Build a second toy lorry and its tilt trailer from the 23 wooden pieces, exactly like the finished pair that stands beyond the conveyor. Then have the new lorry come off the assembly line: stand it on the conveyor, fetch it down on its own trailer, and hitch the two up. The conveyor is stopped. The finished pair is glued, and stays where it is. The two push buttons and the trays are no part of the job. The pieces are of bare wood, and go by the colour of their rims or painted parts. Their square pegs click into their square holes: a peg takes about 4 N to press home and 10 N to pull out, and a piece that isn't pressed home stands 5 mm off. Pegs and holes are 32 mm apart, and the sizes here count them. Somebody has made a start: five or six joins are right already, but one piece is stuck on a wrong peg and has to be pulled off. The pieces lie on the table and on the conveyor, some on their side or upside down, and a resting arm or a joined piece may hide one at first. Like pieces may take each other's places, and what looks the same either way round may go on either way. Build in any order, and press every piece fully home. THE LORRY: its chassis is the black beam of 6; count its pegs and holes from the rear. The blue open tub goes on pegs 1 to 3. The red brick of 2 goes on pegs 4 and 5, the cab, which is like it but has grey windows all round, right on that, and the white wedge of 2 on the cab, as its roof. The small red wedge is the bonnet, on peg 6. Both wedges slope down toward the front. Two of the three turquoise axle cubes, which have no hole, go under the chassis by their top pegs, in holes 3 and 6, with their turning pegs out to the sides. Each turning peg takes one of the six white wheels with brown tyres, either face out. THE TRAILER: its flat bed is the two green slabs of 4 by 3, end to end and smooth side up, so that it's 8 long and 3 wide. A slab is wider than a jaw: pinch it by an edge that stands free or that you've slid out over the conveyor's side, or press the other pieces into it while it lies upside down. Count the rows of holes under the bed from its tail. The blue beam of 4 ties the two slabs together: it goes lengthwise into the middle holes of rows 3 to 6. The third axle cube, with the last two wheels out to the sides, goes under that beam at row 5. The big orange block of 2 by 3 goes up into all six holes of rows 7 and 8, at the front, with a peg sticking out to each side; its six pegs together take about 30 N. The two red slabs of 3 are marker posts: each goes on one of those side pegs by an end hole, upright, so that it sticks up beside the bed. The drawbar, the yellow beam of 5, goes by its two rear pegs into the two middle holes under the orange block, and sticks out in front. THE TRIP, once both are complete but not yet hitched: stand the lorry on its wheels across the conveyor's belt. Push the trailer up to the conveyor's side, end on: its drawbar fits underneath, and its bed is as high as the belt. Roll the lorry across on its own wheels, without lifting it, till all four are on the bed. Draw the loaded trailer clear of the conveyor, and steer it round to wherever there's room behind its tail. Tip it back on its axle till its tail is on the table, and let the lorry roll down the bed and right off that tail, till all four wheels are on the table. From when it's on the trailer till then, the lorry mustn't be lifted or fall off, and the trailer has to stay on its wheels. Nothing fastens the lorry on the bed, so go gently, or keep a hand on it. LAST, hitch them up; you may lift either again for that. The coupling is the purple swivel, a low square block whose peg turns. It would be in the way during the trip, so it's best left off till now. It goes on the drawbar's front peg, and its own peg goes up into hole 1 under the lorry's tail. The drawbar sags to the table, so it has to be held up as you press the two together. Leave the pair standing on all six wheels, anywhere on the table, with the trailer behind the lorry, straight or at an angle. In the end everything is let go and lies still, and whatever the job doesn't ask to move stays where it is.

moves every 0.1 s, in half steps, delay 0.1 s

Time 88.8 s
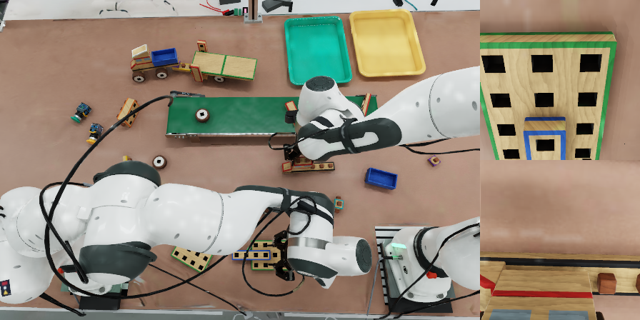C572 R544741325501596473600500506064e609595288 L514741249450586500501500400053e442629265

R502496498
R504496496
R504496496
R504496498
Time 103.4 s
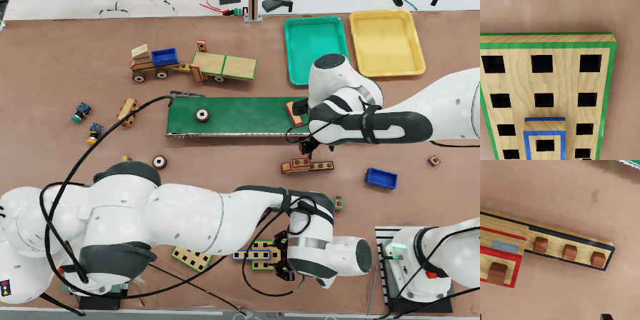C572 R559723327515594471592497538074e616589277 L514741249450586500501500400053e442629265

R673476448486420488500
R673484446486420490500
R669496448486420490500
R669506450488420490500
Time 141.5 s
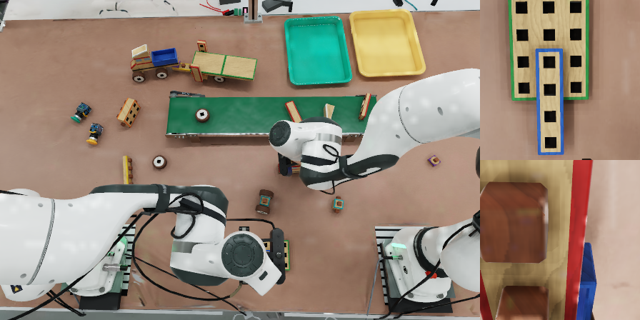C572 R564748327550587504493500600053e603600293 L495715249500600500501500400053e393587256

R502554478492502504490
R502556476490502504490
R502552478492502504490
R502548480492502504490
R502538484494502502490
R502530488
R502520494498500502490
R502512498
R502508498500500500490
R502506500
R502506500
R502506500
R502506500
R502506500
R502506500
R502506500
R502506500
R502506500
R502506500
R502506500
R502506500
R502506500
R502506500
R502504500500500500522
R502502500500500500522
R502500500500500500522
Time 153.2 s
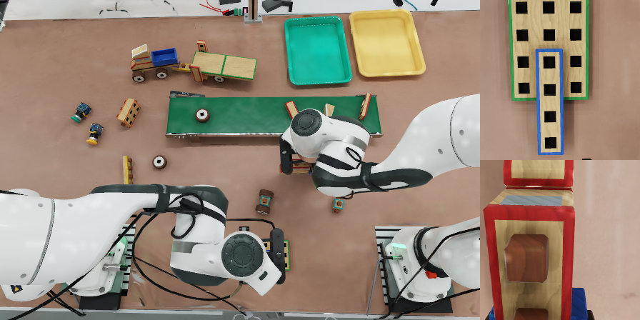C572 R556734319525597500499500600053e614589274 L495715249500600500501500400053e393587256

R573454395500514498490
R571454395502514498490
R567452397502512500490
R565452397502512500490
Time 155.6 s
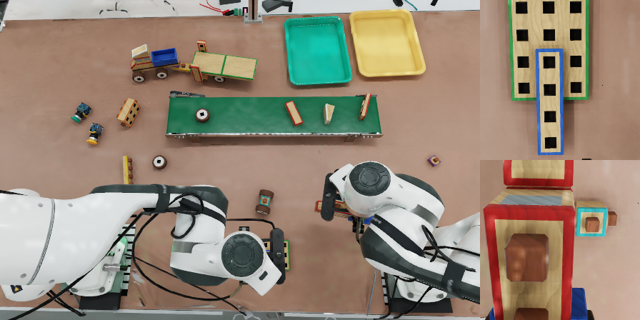C572 R578718279525597495521500598053e646591225 L495715249500600500501500400053e393587256

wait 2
R498502502e500496510
R496504502e506490530
R496510502498498502490e511482558
R496520504e513474588
R496536506e504468614
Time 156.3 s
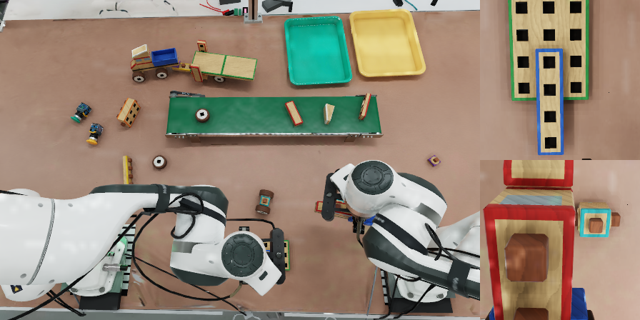C572 R578718279524597494522501598053e649591228 L495715249500600500501500400053e393587256

R496550504e486466630
R498560504500498494490e464466630
R500562504500498492490e448470613
R500552508502498490490e443476583
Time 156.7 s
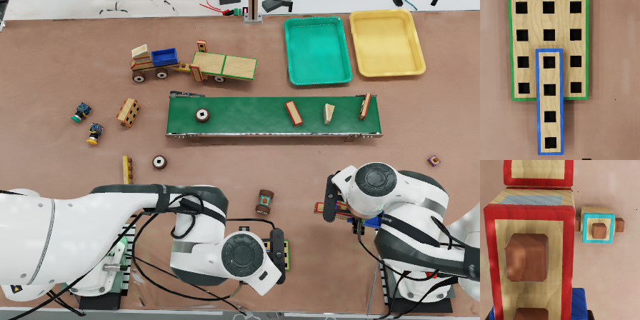C572 R579722278522597494521502598053e654588241 L495715249500600500501500400053e393587256

R498536512502498492490e445482551
R496524516504498492490
R494516520506498494490
R494512520506496496490
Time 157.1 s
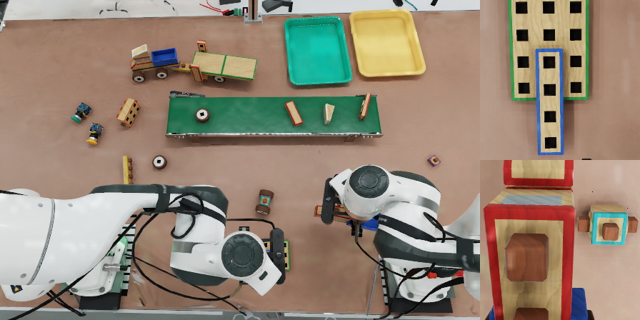C572 R579726277524597492522503598053e651587249 L495715249500600500501500400053e393587256

R492512522506496496490
R494512516504498496490
R496510510
R498508506
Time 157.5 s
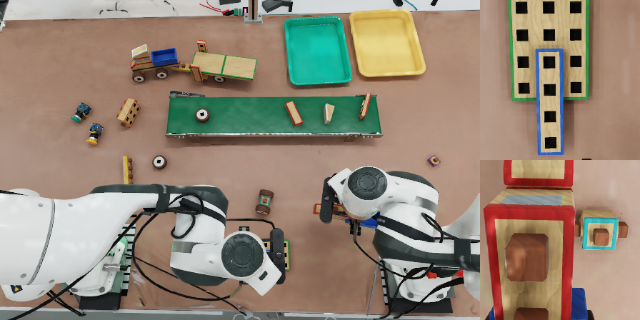C572 R579726279524597495521500598053e650586250 L495715249500600500501500400053e393587256

R500504504
hold
hold
R504496502
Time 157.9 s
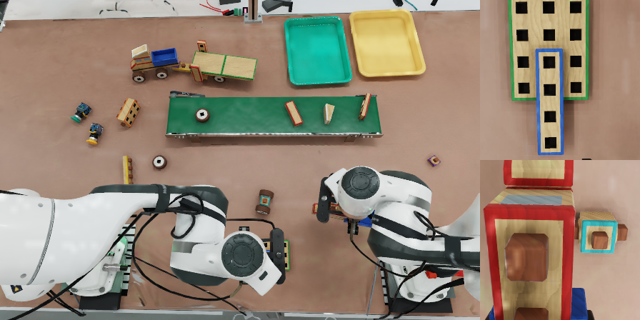C572 R578728279526596494520500598053e646586251 L495715249500600500501500400053e393587256

R504496502
R504496502
R504496502
R504496500
R502496500
R502496498
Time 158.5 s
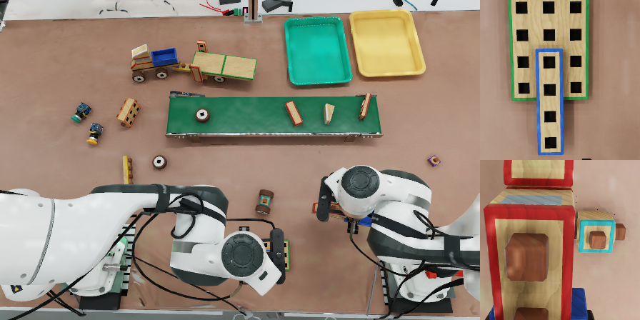C572 R578728279526596494521500598053e646586251 L495715249500600500501500400053e393587256

R502496498
R502498502
R502500506
R500506514
R500510524
R496518534
R495524542
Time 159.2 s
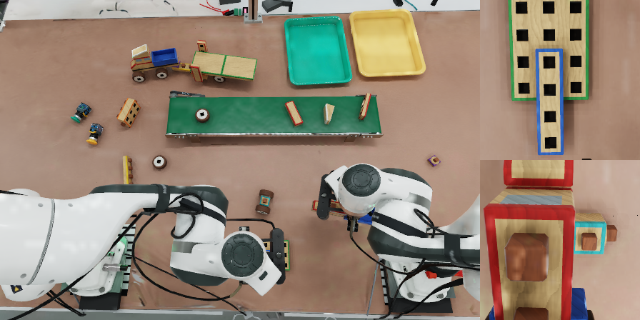C572 R578727282525597496521499598053e646585251 L495715249500600500501500400053e393587256

R493532544
R493538544494498498490
R492542536492496496490
R490540532492496496490
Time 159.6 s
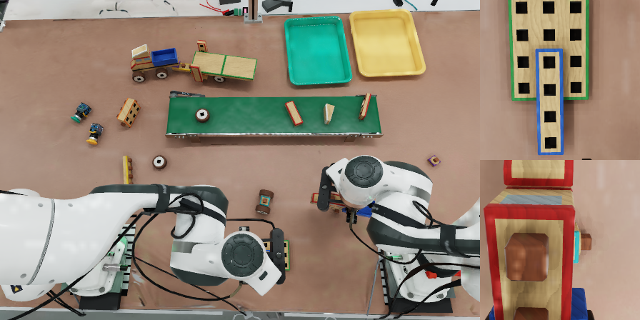C572 R578729288523597497522498598053e643585252 L495715249500600500501500400053e393587256

R490538522494496496490
R492536516494498496490
R494534510496498496490
R494530506496496496490
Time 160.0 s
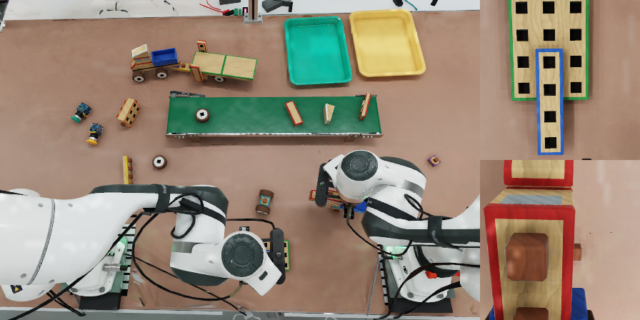C572 R577732290523597496522499598053e638585255 L495715249500600500501500400053e393587256

R494526506496496496490
R494524506496498496490
R494522506496498496490
R496520506496498496490
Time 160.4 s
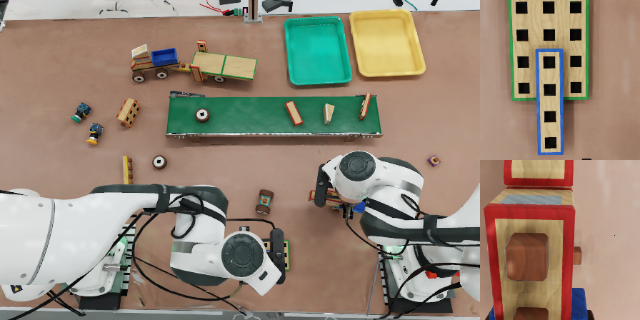C572 R577734290523597496521499598053e636584256 L495715249500600500501500400053e393587256

R496518506
R496518506
R496518506
R496516504
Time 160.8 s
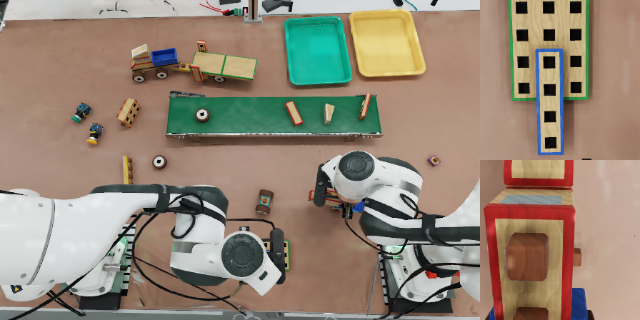C572 R577734291523597495521499598053e635584257 L495715249500600500501500400053e393587256

R500514502
R500510500
R500506498
hold
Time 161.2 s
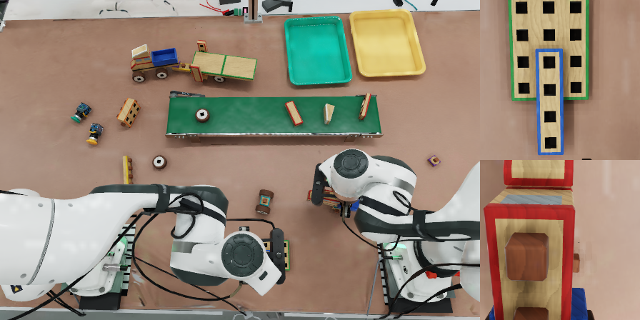C572 R577736291525597494521501598053e631584259 L495715249500600500501500400053e393587256

R500496498
R500494498
R500494498
R502494498
R502494498
R502494498
R502494498
R502494498
R502492498
R502492496
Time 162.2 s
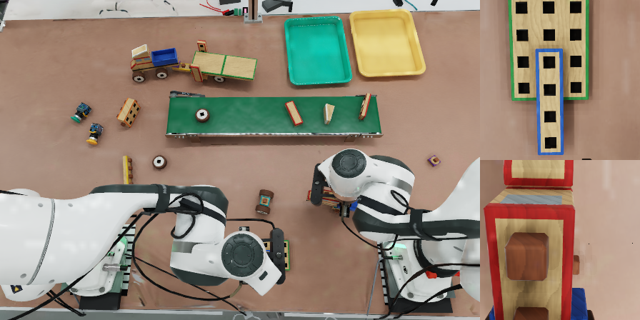C572 R576737291525597494521501598053e630584259 L495715249500600500501500400053e393587256

R504492496
R506492494
R508492494
R508492494
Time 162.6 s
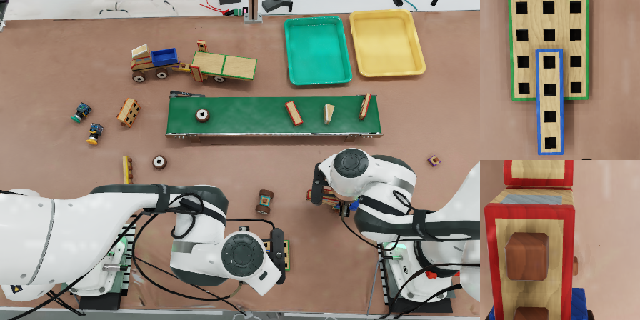C572 R576736292524597494521500598053e632584258 L495715249500600500501500400053e393587256

R506498494
R506502494
R506506492
R506508492
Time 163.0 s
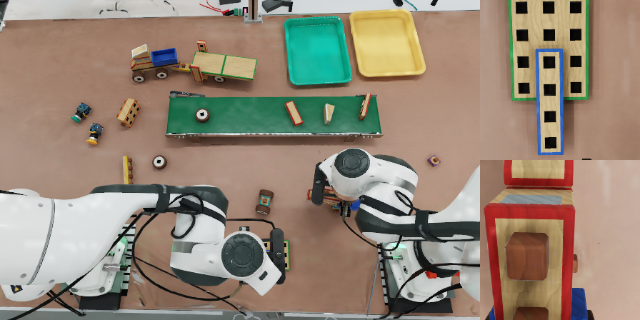C572 R576735292524597495521500598053e633584258 L495715249500600500501500400053e393587256

R504508494
R502508494
R502508496
R502508496
R502508496
R500508496
R500506496
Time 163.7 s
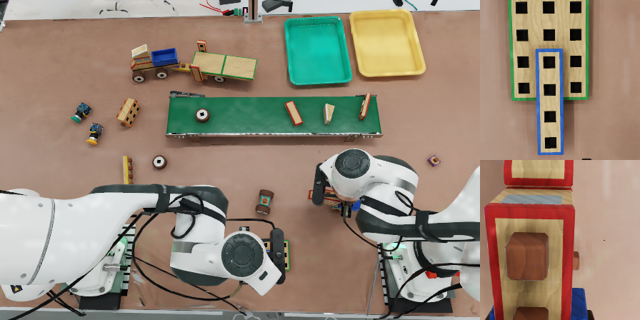C572 R577735291525597494521501598053e633584258 L495715249500600500501500400053e393587256

R498506498
R498506498
R498506498
R498504498
R498504500
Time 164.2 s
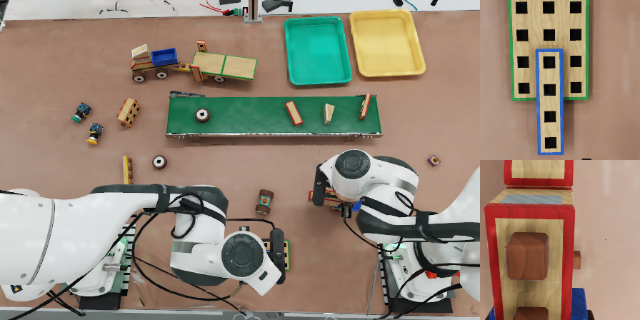C572 R577736291525597494520501598053e633584258 L495715249500600500501500400053e393587256

R498504500
R498504500
R498504500
hold
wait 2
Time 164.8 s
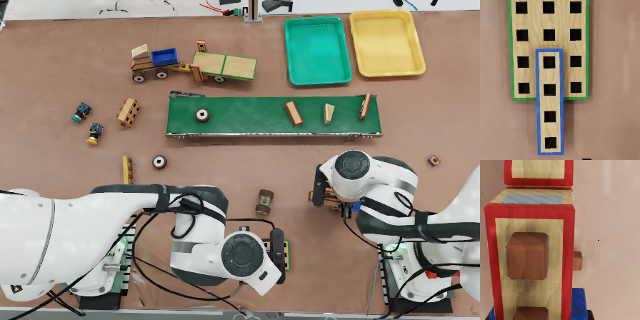C572 R577736291525597494520501598053e632584258 L495715249500600500501500400053e393587256

hold
R496498502
R496498502
R498498502
hold
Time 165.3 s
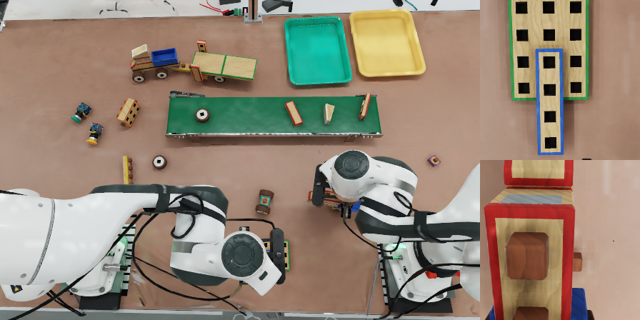C572 R577736291525597494520501598053e632584258 L495715249500600500501500400053e393587256

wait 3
R500506500
R500510500
R500514500
R500518500
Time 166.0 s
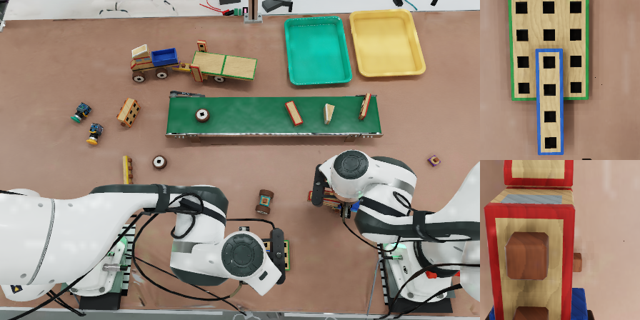C572 R577737291525597494521501598053e631584259 L495715249500600500501500400053e393587256

R498514502
R500512500
R500508500
R500504502
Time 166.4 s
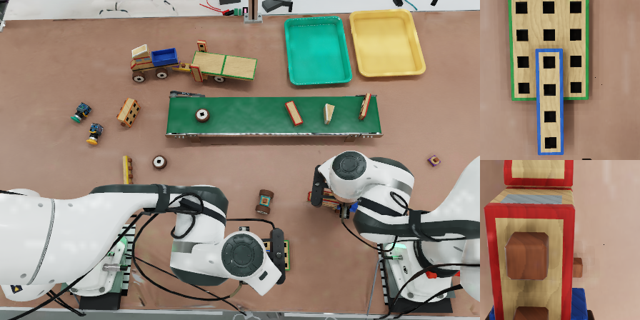C572 R577738291525597494521501598053e629584260 L495715249500600500501500400053e393587256

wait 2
R502504500
R502506500
R504510498
R506512496
R508516496
